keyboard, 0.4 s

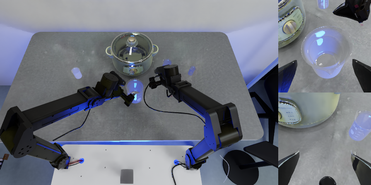R 121 751 510, -23 67 70, 95 -1 32, 81. L -51 718 414, 54 66 53, 69 1 -72, 87. Camera 859, 1 87 48, 100 -1 0

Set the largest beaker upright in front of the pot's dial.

R> d22 r8 w54 k10 e4 l3 x1 L> a12 f29 s12 i7 q1 l6
